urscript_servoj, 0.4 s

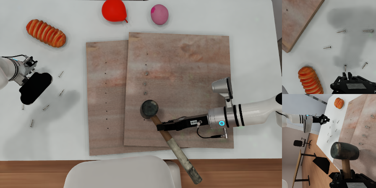R joints 22 86 40 52 -37 70 -56, 220 -99 112, -9 89 -45, 29 -41 -86, 24. L joints -58 -73 177 71 108 33 -108, 417 321 48, 30 9 -95, -70 69 -16, 10. Camera 144 -11 881, 22 -3 -98, -2 -100 3
servoj([0.3890, 1.4987, 0.7036, 0.9119, -0.6434, 1.2135, -0.9827]) # right
rq_move(158) # right
servoj([-1.0052, -1.2702, 3.0966, 1.2431, 1.8892, 0.5692, -1.8823]) # left
rq_move(215) # left

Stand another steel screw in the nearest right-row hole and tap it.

servoj([0.4247, 1.5570, 0.7004, 0.8374, -0.6470, 1.2151, -0.9987]) # right
rq_move(255) # right
servoj([-1.0587, -1.4999, 3.0383, 1.1138, 2.0962, 0.8862, -2.0495]) # left
rq_move(218) # left
